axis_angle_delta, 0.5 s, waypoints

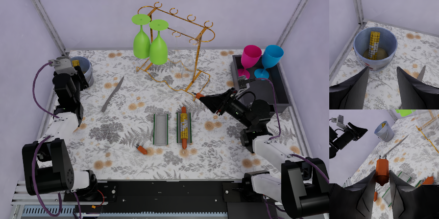R 294 -128 228, 65 75 9, 61 -45 -65, 20. L 423 386 199, 96 25 -16, 26 -96 5, 45. Camera -173 11 945, 50 1 -86, 1 -100 -1

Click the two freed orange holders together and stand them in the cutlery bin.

right position: 0.0 0.0 0.0; rotation: -0.67 0.33 0.67 0.1; gripper: 0.0
left position: -13.1 -14.1 -6.8; rotation: -0.51 0.79 0.35 39.3; gripper: 4.5
